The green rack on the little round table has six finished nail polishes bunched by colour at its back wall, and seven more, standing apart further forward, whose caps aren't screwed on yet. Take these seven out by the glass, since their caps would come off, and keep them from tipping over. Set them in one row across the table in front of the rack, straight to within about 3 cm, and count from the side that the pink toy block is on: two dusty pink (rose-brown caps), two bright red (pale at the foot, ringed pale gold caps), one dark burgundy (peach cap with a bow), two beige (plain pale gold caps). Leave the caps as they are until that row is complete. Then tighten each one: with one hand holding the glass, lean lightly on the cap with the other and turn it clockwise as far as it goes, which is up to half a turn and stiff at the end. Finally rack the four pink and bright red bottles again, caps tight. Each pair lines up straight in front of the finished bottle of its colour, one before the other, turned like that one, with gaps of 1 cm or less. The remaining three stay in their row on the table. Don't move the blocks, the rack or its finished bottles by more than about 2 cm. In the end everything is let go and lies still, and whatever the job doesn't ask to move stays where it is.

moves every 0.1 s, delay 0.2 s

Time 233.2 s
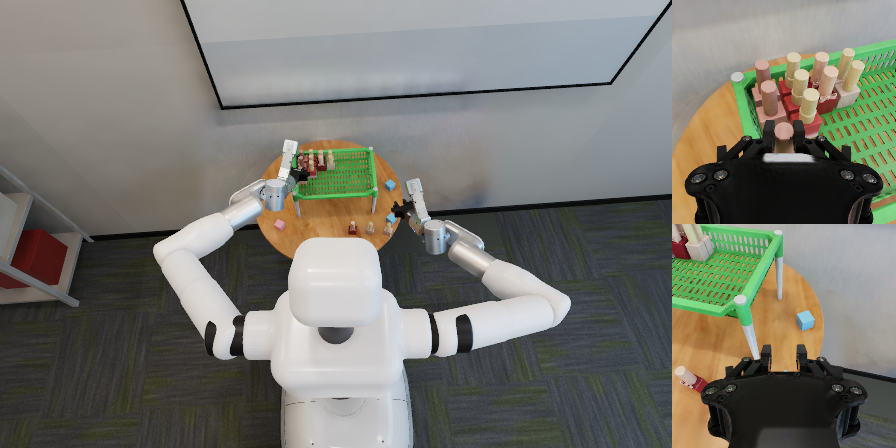C561 R548791428477557579404500471024e619733319 L463784461522557579404500526015e394727353

L500502509
L500501507
L500502507
L500502507
L500503507
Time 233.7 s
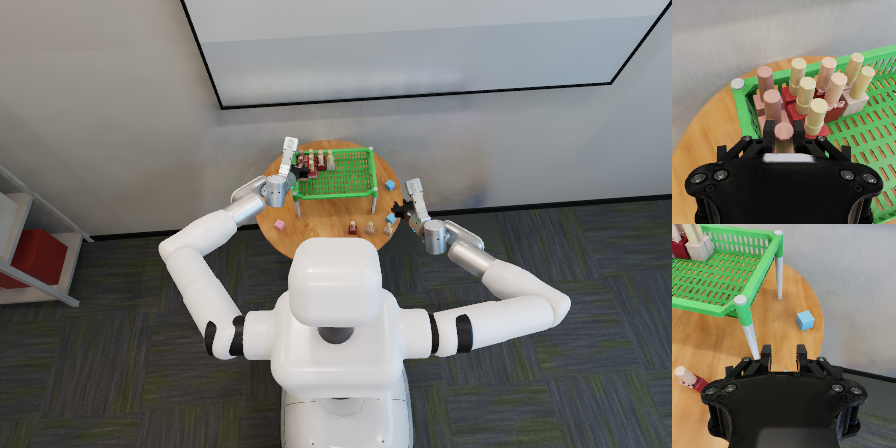C561 R548791428477557579404500471024e619733319 L462786466522557579404500526015e397727355

L500502506
L500501503
hold
hold
hold
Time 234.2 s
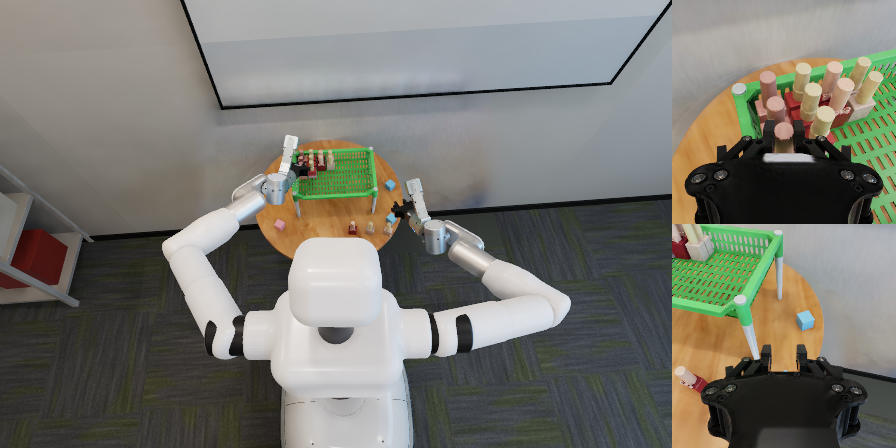C561 R548791428477557579404500471024e619733319 L462787468522557579404500526015e399728356

L500500500501501500514
L500499500501501500510
L499500499500500500508
hold
L497490491
L494480483
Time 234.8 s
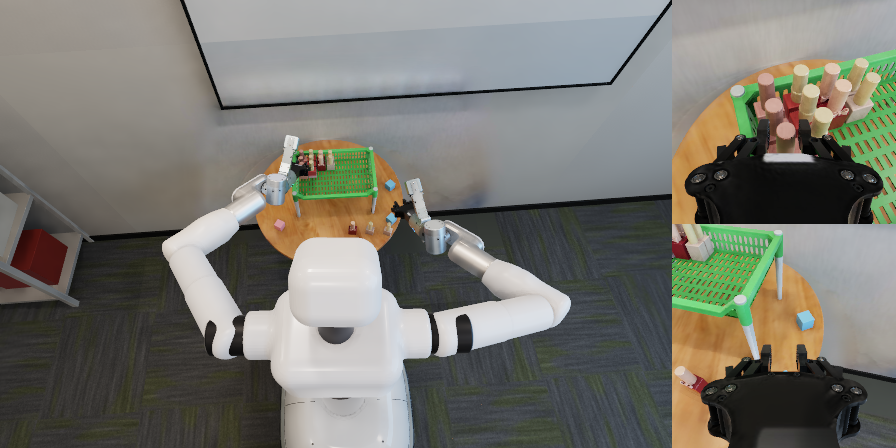C561 R548791428477557579404500471024e619733319 L463786468522556580404500527024e398728355

L489485476
L484496471
L482504468500499500500
L489504480
L490505479
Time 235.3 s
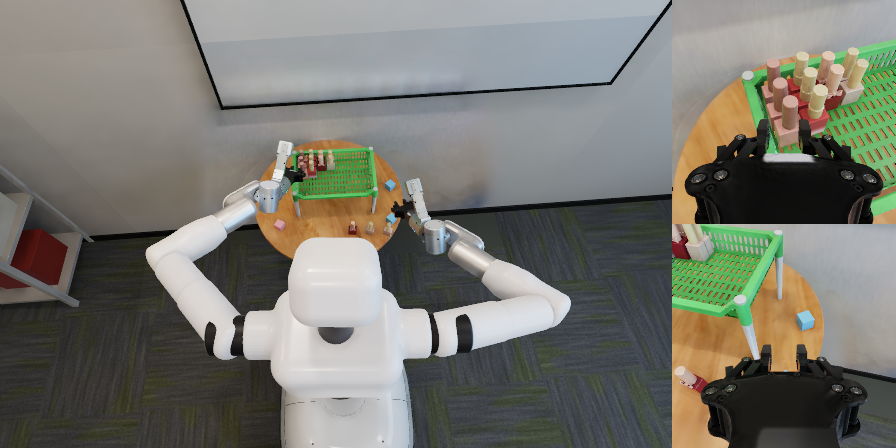C561 R548791428477557579404500471024e619733319 L458782457522556580404500527024e390726349

L486506473
L481510467499499500500
L488507478
L489506479e488504482
L486505474501499500500e486503477
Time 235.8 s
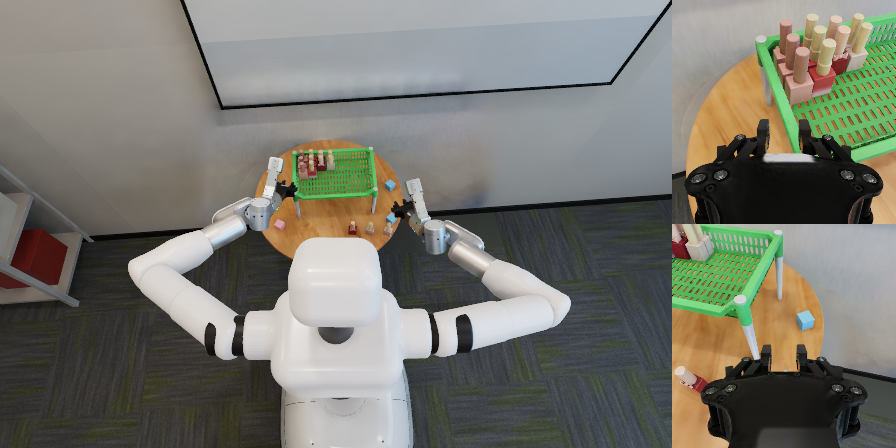C561 R548791428477557579404500471024e619733319 L451785445521557580403500526024e381725339

L484508471
L488506477
L490505482
L492504485
L494504487
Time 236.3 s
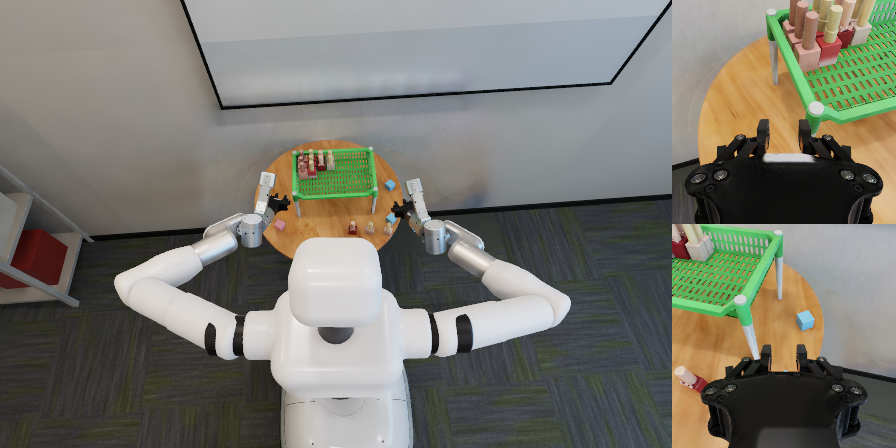C561 R548791428477557579404500471024e619733319 L446788433520556580403500524024e375725330

L495503489
L496502491500499500500
L497502492
L497502493
L496502493
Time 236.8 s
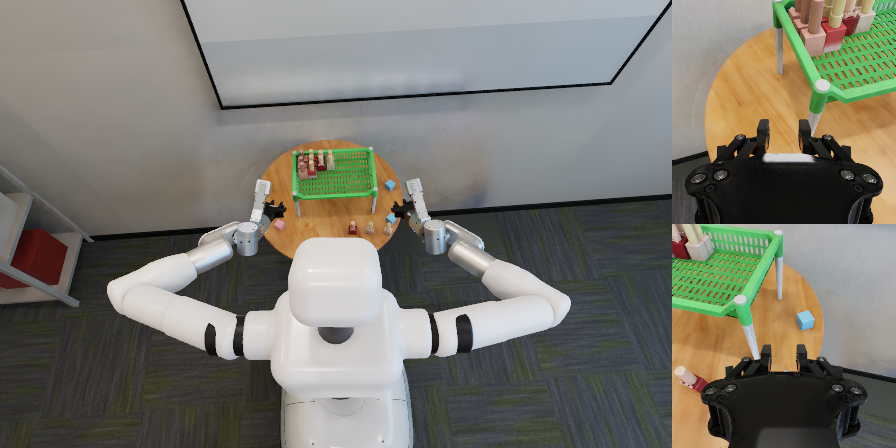C561 R548791428477557579404500471024e619733319 L443789428519556580403500524024e373724326

L496501493
L498501495
L500501498
hold
hold
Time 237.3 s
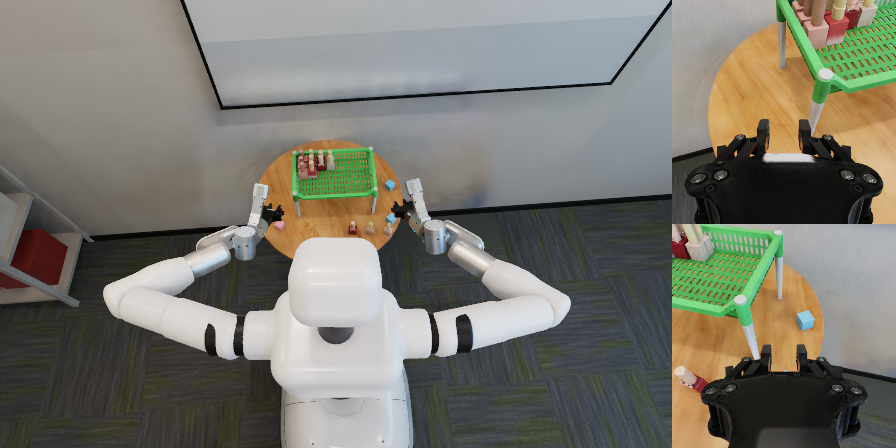C561 R548791428477557579404500471024e619733319 L441790425519556580403500523024e372724323

hold
hold
hold
hold
hold
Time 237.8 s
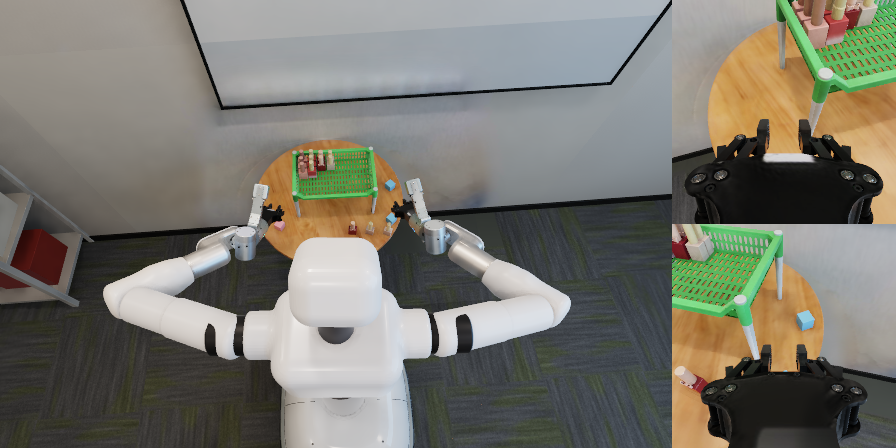C561 R548791428477557579404500471024e619733319 L441790425519556581403500523024e372724323

hold
hold
hold
hold
hold
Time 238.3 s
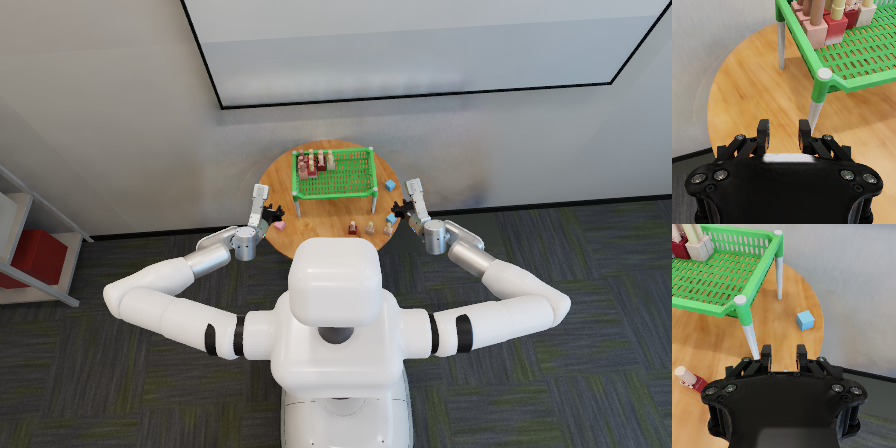C561 R548791428477557579404500471024e619733319 L441790425519556581403500523024e372724323

hold
hold
hold
hold
hold
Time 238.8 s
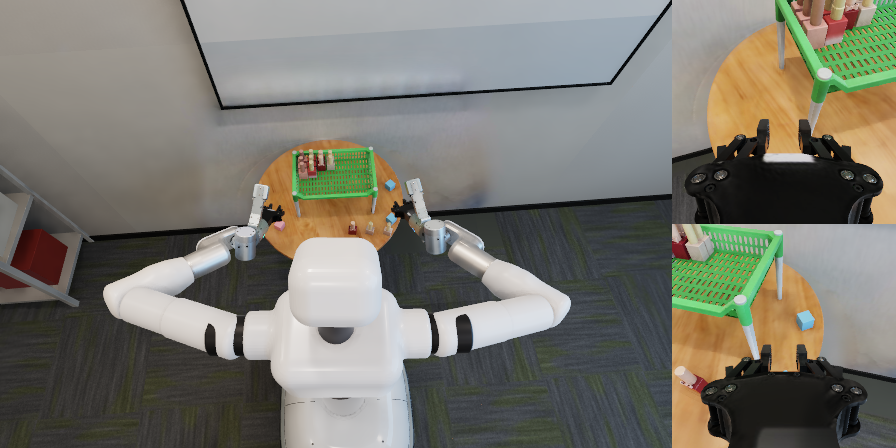C561 R548791428477557579404500471024e619733319 L441790425519556581403500523024e372724323

done
